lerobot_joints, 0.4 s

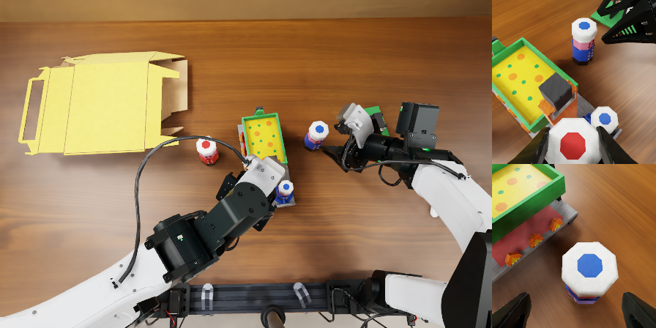R joints -8 87 43 -14 -42 -47, 340 -175 106, 47 63 -63, 79 -61 -2, 64. L joints -55 66 40 -12 -15 -11, 224 -14 180, 63 -49 -60, -62 -78 -1, 31. Camera 61 29 791, 31 -1 -95, -2 -100 0
{"right_j1.pos": -7.8, "right_j2.pos": 86.8, "right_j3.pos": 42.9, "right_j4.pos": -13.8, "right_j5.pos": -42.5, "right_j6.pos": -47.3, "right_grip.pos": 67, "left_j1.pos": -55.4, "left_j2.pos": 65.8, "left_j3.pos": 40.2, "left_j4.pos": -12.4, "left_j5.pos": -15.2, "left_j6.pos": -10.7, "left_grip.pos": 32}

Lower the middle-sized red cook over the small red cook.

{"right_j1.pos": -8.6, "right_j2.pos": 88.1, "right_j3.pos": 44.8, "right_j4.pos": -13.7, "right_j5.pos": -43.5, "right_j6.pos": -47.9, "right_grip.pos": 67, "left_j1.pos": -55.4, "left_j2.pos": 66.7, "left_j3.pos": 38.8, "left_j4.pos": -11.7, "left_j5.pos": -16.8, "left_j6.pos": -11.1, "left_grip.pos": 21}
